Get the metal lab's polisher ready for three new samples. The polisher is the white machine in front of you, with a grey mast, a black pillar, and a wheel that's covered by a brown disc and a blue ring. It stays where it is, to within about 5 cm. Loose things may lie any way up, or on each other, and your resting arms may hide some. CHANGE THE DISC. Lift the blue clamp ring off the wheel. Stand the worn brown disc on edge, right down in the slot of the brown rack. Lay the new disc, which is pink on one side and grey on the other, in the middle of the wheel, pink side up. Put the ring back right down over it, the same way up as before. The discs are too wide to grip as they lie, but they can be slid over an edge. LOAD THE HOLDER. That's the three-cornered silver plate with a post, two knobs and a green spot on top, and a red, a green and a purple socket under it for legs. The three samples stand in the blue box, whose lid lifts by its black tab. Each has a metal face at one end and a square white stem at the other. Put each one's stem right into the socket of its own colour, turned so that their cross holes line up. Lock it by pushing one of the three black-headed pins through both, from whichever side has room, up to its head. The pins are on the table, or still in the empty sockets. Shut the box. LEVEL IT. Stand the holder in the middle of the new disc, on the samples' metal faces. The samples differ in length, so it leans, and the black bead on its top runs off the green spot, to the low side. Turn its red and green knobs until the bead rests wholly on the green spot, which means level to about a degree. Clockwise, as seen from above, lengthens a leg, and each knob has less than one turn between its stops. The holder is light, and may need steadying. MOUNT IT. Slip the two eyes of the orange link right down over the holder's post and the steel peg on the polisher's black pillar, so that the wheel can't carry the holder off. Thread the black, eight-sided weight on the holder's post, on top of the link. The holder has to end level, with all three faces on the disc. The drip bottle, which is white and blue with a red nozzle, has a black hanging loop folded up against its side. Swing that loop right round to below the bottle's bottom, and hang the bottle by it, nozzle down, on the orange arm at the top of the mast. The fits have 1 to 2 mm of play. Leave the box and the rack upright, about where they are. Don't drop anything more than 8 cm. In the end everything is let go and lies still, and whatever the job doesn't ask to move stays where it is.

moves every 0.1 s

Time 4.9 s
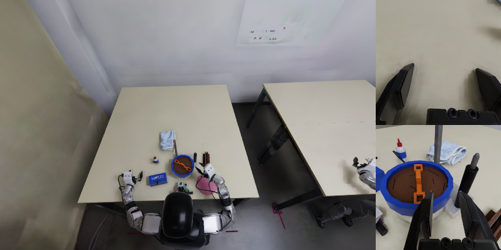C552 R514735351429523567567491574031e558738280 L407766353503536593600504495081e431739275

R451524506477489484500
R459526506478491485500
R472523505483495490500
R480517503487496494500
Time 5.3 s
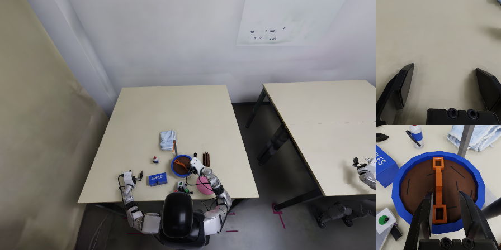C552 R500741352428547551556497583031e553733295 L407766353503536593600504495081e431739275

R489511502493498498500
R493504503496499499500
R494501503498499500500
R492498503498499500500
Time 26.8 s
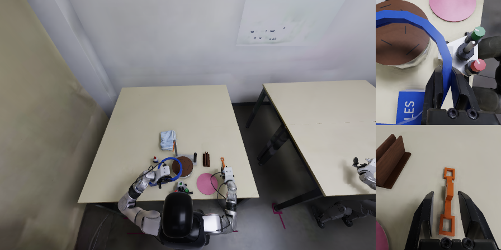C552 R564756356491531595598484515030e558741270 L475735327569570517522501402012e421717287

R467471495525480476500 L450468522512471490490
R460474492524478474500 L448462523514469488490
R456477490523476473500 L448459524515468486490
R451484487520475472500 L448466522511466487490
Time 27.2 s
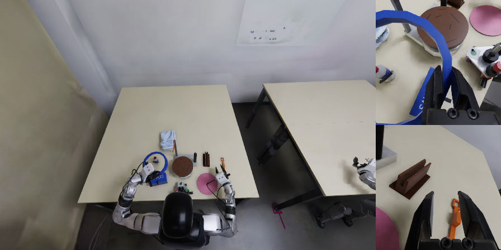C552 R552747354472509596582451529030e558742266 L457724334565557550557508418012e418719277

R449490486519475472500 L448475520507466488490
R448498485517475472500 L448492517499466491490
R448502485516475472500 L449506514494466494490
R449507484515475471500 L450521509488467499490
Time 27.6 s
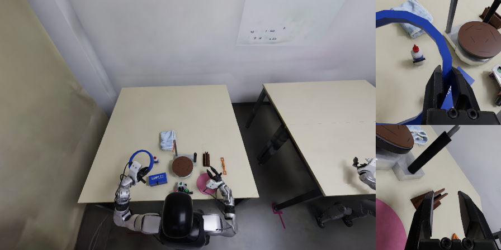C552 R535744349446502584550421534030e559741267 L441722340546552573585500447012e419722275

R450511484515476471500 L452530505484468502490
R455515485515476471500 L458531502483473505490
R459517486514476471500 L465531499483478506490
R467518488513479474500 L475525497487485505490e498494500
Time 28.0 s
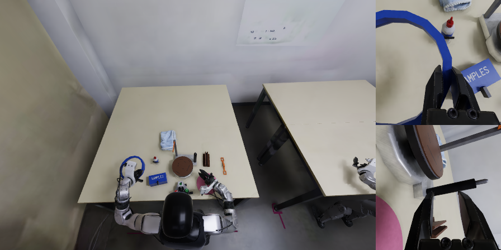C552 R521746345428508569515405527030e559740271 L429731341524565573596496472012e419723276

R473518489511482477500 L481518497490489505490e497494498
R483515492508488484500 L492510497494495503490
R489511495505492489500 L496507498496498502490
R494507497503495494500 L496505498497498502490
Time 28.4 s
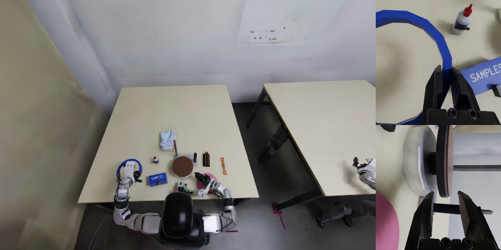C552 R513750342419517556489402514030e560739275 L424735340514572569598498482012e419721276

R497505499501497496500 L494506498497498503490
R498504500501498497500 L495505498497498503490
R498503500501498497500 L497503498498499502490
R499503500 L499501499
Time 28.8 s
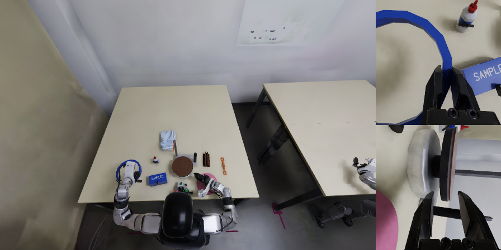C552 R512751341418520554483402511030e560739276 L423736339512573567599499484012e418721276

R499502500 Le497495497
L498500500e497495497
hold
hold
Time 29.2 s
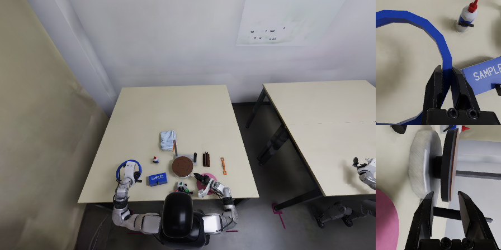C552 R512751341418520553483402511030e560738276 L423737339512573567599499484012e418720275

hold
hold
hold
hold
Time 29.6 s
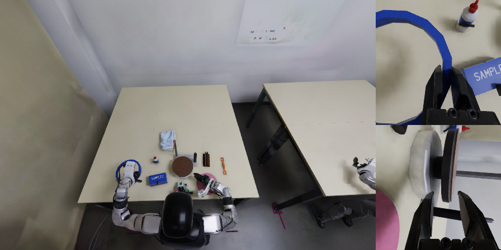C552 R512751341418521553483402511030e560739277 L423736339511573567599500484012e418720275

hold
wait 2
R493500508
R486500515
R481503518
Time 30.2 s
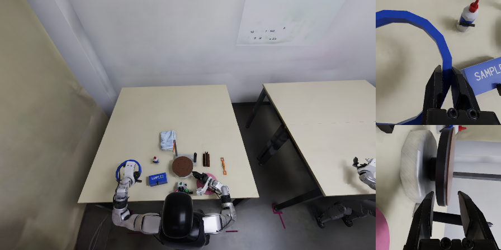C552 R508750344417518553485402510030e558739280 L423737339511574567599500484012e418720275

R482507516
R482507514
R483507513
R486507510
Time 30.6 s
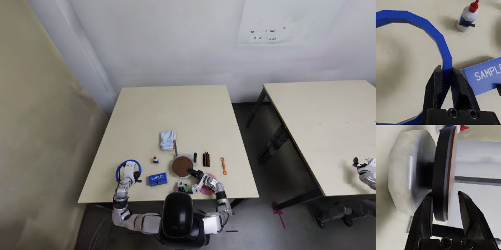C552 R502752349418519553484402511030e553740285 L423737339511574567599500484012e418720275

R489508508
R493507505
R495506503
R498504501
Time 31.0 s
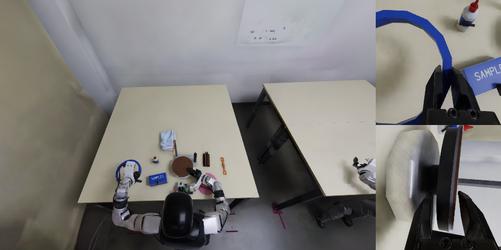C552 R500753351418520553484402512030e551740287 L423737339511574567599500484012e418720275

R499503500
R500503500
R500502500
R503502498
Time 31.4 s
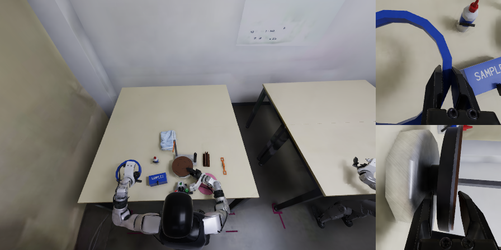C552 R500753351418519553485402511030e551740287 L423737339511574567599500484012e418720275

R507502495
R511502492
R513502492
R513502491
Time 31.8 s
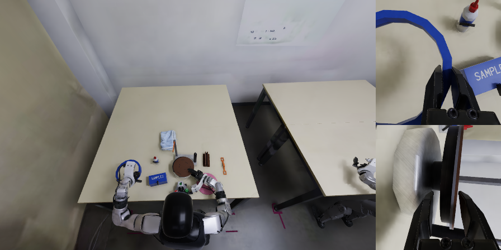C552 R503754349418519554484402511031e553740285 L423737339511574567599500484012e418720275

R513502491
R513502491
R512502492
R508502494
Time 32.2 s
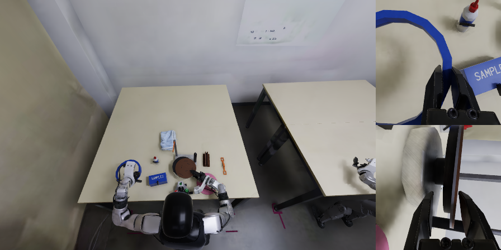C552 R506754347418519554484402511031e555740282 L423737339511574567599500484012e418720275

R505501496
R503501498
R502501499
R502498499
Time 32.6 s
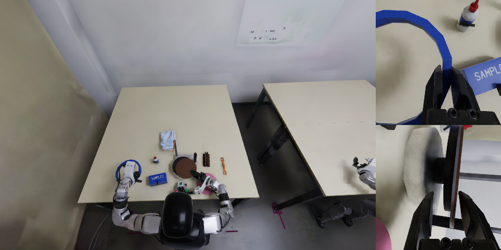C552 R507754346418520554484402511031e556740282 L423737339511574567599500484012e418720275

R502494499
R503491498502501503500
R504489498505501507500
R506490497509501513500
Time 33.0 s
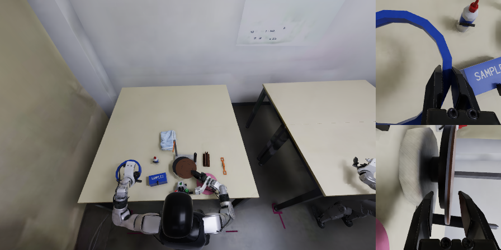C552 R508751346417514555489401509031e556740281 L423737339511574567599500484012e418720275

R507494496511500514500
R506500497507500510500
R504501498503500504500
hold
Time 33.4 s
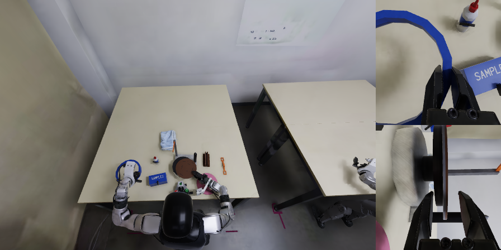C552 R509750345417501555500400502031e556740280 L423737339511574567599500484012e418720275

hold
hold
R500500500501500500470
R500500500501500500470
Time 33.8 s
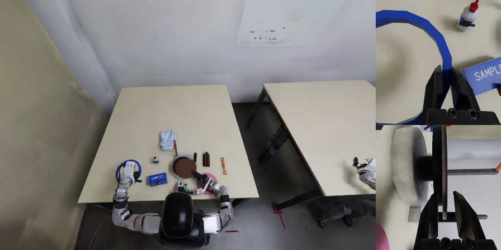C552 R509750345417500555500400501012e556740280 L423737339511574567599500484012e418720275

R500500500500500499483
hold
hold
hold
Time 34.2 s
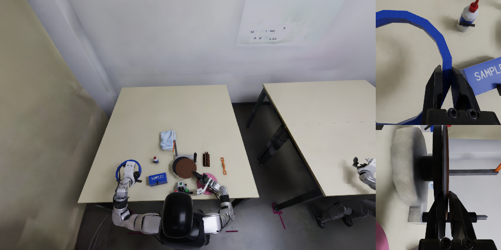C552 R509750345417501555500400501005e556740280 L423737339511574567599500484012e418720275

hold
hold
hold
hold
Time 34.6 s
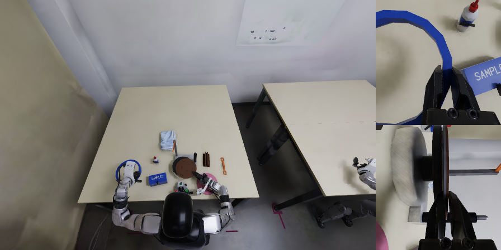C552 R509750345417501555499400501005e556740280 L423737339511574567599500484012e418720275

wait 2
R500499500
R500498500
R500488500500500501496
R501479499500500502496
R503464492501501515496
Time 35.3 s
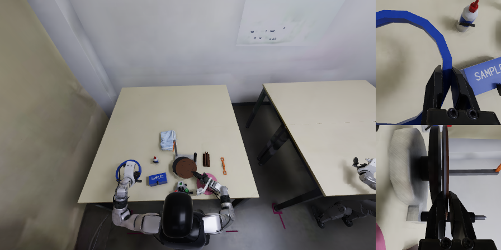C552 R510749344417504555498400503005e557740279 L423737339511574567599500484012e418720275

R504451486502502529496
R511445482502504538496
R516442481502504541496
R525443482502506541496
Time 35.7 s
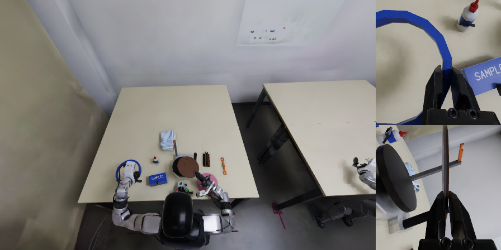C552 R514732338426471560539408504005e556743270 L423737339511574567599500484012e418720275

R530444484503507542496
R538450488501509541496
R542455490500510541496
R544465494496510539496
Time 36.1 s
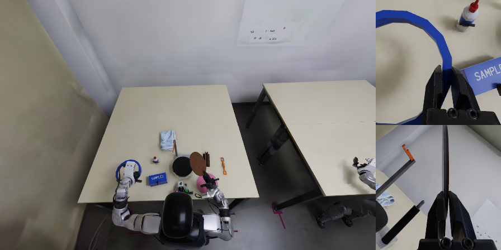C552 R525719335449446568572431499005e553744262 L423737339511574567599500484012e418720275

R544472497494510539496
R540484503489510537496
R536493508486509536496
R526507513480508532496
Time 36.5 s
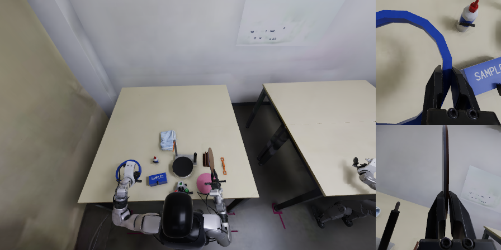C552 R541713336489443581596473494005e550745256 L423737339511574567599500484012e418720275

R516517516476506529496
R501529517472503523496
R491536517470501519496
R484538513471499513496
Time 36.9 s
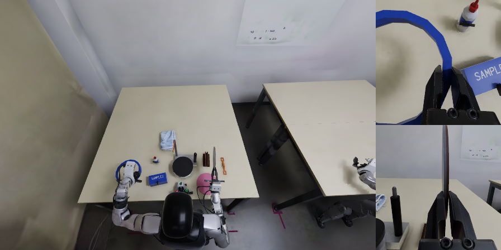C552 R542724342505472596600497494005e548746255 L423737339511574567599500484012e418720275

R480535510473498510496
R482525506480498505496
R484518503486498503496
R490510501492499501496
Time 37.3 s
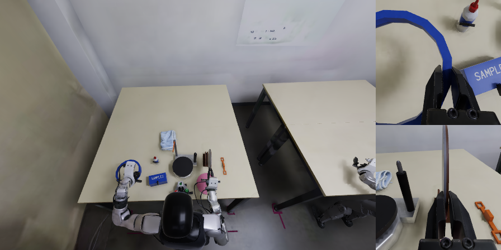C552 R538732344504495600600502496005e547747257 L423737339511574567599500484012e418720275

R493505500496499501496
R494502500498500500496
R493503499498499500496
R494501499
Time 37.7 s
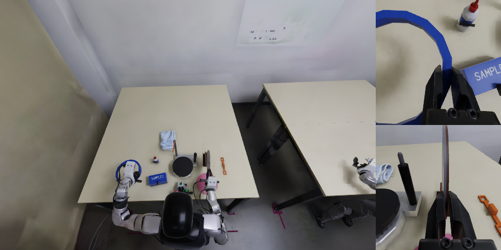C552 R536735344502502600600503498005e547747258 L423737339511574567599500484012e418720275

R496498499
R497497499
R497496499
R497496500
R498496500
R498496500
R498497499
R498497499
R498496499
R498496499
R498496499
R498497499
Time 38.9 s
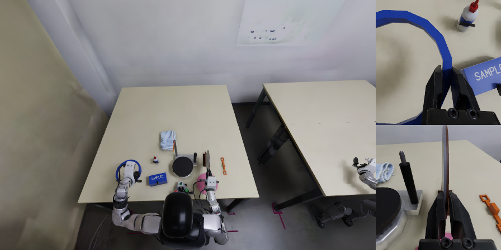C552 R535735344502502600600503498005e547747258 L423737339511574567599500484012e418720275

R499497500
R499497500
R500497500
R500497500
R500497500
R500497500
R500497500
R500497500
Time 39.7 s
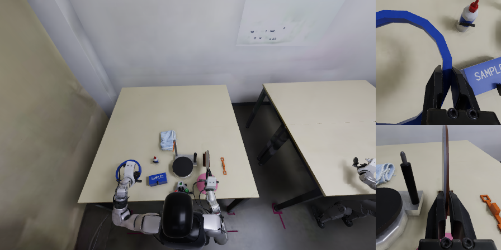C552 R535735344501502600600503498005e546747258 L423737339511574567599500484012e418720275

R500498500
hold
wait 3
R501498512500502499496
R503498525500503498496
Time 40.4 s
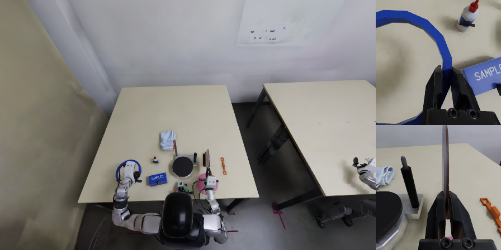C552 R534733347502499600600503498005e546747261 L423737339511574567599500484012e418720275

R504503532498503498496
R507509529496503498496
R507509524497503499496
R506507518498503499496
